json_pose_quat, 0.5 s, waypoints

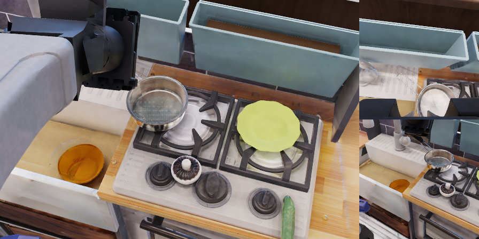R 358 49 132, 71 2 -71, 9 -99 7, 21. Camera -10 -146 628, 54 16 -83, 28 -96 0
{"arm": {"position": [0.358, 0.049, 0.132], "rotation": [0.015, 0.923, 0.057, 0.381], "gripper": 0.021}}

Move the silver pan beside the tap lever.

{"arm": {"position": [0.360, 0.050, 0.101], "rotation": [0.024, 0.925, 0.060, 0.373], "gripper": 0.022}}
